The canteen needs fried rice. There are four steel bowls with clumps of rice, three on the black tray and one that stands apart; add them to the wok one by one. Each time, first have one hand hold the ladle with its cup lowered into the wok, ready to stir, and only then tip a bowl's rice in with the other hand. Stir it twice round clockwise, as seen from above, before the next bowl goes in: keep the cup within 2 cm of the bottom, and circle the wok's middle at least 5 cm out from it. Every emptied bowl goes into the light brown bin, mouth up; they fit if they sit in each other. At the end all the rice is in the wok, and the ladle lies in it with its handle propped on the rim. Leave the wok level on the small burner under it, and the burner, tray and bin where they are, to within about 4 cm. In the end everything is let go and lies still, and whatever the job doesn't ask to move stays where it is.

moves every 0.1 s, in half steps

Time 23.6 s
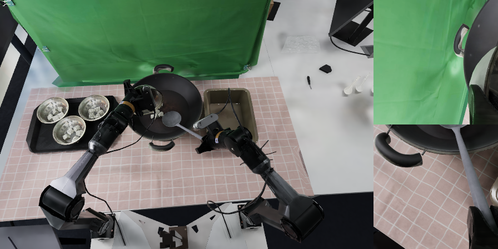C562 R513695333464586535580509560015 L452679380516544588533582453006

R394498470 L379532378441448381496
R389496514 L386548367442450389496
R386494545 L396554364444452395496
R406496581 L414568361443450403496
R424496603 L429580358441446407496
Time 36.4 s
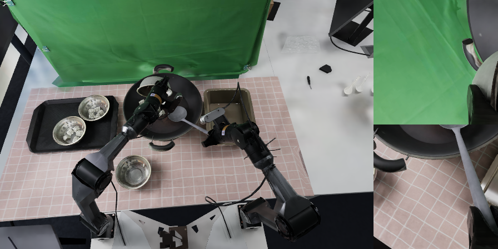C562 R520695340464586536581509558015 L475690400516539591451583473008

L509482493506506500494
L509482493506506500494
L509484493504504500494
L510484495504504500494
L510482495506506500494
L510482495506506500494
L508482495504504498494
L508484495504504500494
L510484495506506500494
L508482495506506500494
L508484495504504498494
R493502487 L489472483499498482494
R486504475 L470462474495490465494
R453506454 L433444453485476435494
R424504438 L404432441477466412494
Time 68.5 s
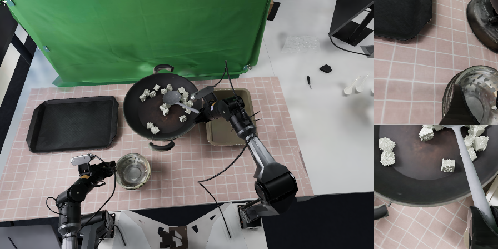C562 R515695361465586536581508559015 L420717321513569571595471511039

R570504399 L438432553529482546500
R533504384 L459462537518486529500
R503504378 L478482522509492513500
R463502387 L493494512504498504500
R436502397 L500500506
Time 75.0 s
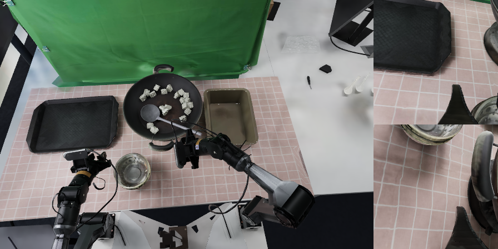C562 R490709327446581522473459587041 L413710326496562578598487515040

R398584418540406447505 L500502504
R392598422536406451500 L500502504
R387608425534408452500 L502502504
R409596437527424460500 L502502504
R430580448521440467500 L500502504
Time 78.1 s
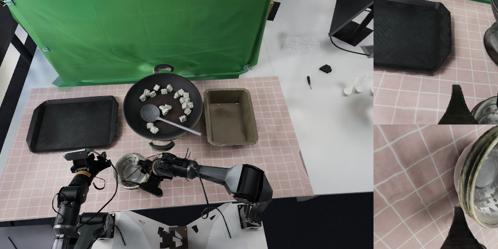C562 R462729312461591513414459530044 L413710326496562578598486515040

R499564492497500490500 L502502504
R484596497497500492500 L502502504
R476616500497500492500 L500502504
R480604498499500492500 L502502504
R488582497498500494500 L500502504
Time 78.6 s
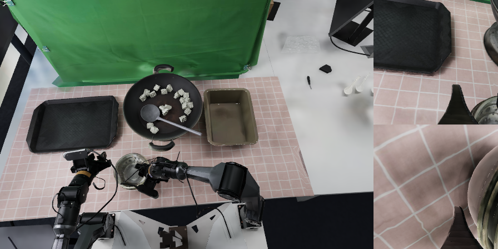C562 R456745314463592513413461530044 L413710326496562578598486515040

R500548494498500496480 L500502504
R506528494498500496480 L502502504
R513518493496500494489 L502502504
R515518491497500492500 L500502504
R515518491497500492500 L500502504
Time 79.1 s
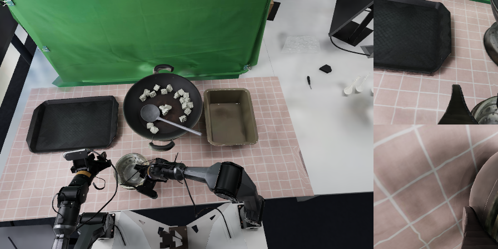C562 R455748314462592513413460529024 L413710326496562578598486515040

R517518493497500492500 L500502504
R517518491497500492500 L500502504
R515518493497500492476 L502502504
R515518493497500492476 L502502504
R517520491497500492486 L502502504
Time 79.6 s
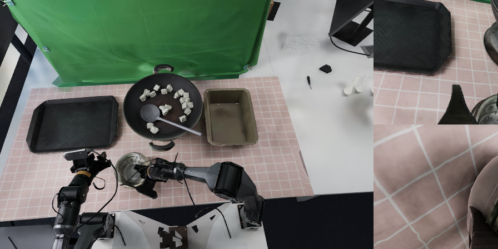C562 R455748314462591513413459529015 L413710326496562578598487515040

R517520491497500492486 L502502504
R517518493497500492486 L502502504
R512498495498500494490 L500502504
R506478496498500498490 L500502504
R513426491502500504490 L500502504
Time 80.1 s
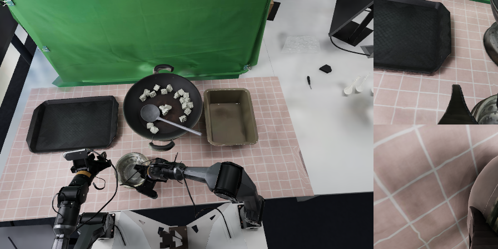C562 R455747314463592513413461529015 L414710326496562578598486515040

R517374485503500512490 L500502504
R548334470506502521490 L500502504
R578320454506502525490 L502502504
R606326472506512521490 L502502504
R623342497505520514490 L500502504
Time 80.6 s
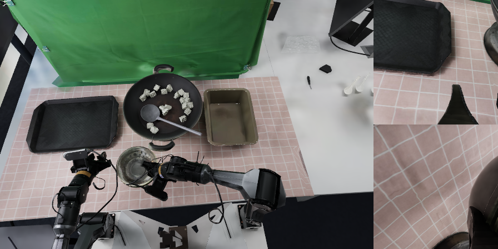C562 R468715309452586518419449529015 L413710326496562578598487515040

R625356544503536508490 L502502504
R622364580504546506490 L500502504
R620374611502556504490 L500502504
R615378627502560504490 L500502504
R622406638502564502490 L502502504
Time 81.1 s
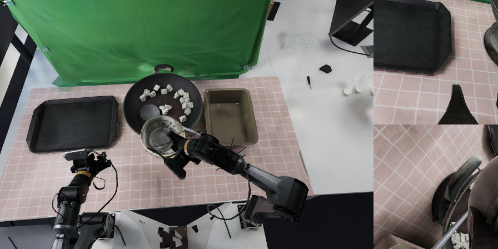C562 R491690328459584535435446553014 L413711326496562578598487515040

R630432640502568502490 L502502504
R636484639502570502490
R638522635500570500490
R635564625500566500490
R630592616502562500490
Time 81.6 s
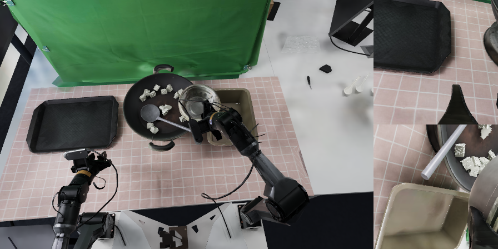C562 R519692355480585550467447578014 L414711326497562578598486515040

R624608610502556502490
R620610609502554502490
R620610609496544502490
R618610607490538499490
R592630585488522501490
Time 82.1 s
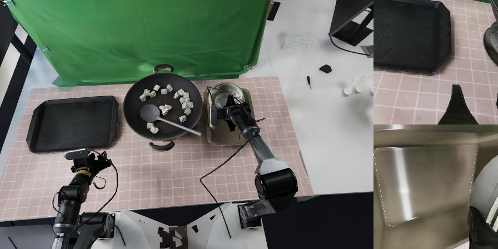C562 R545718376500588547495453588014 L414711327497562578598486515040

R562648561488508501490
R528634530492500503490
R510614505494500502490
R500572494496500502490
R498542496
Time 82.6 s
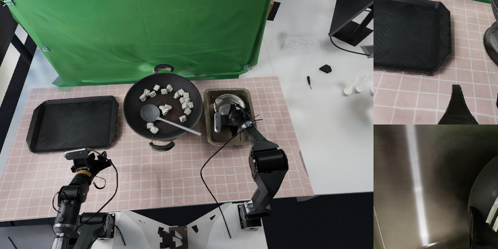C562 R551744380500592538496462592014 L414711327497562578598486515040

R498520496500502502525
R498512494498502502525
R499510492496502502518
R501514486494502502500
R502484472494502502500
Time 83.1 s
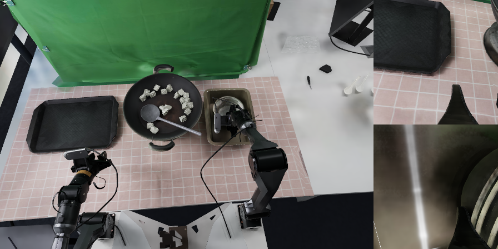C562 R551744380500592540496460592037 L414711327497562578598486515040

R501452460494502502500
R503402440500502500500
R504368426506502500500
R503372430510500501500
R501398438510500501500
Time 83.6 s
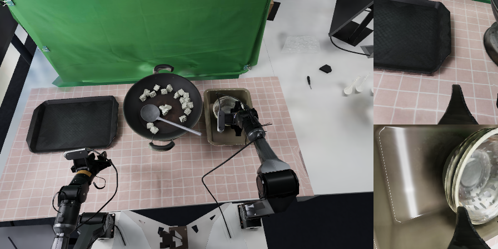C562 R551721372499588548497452588037 L414711327497562578598486515040

R501448456
R500482472
R502504480492502499500
R501510482492502499500
R501510484492502497500
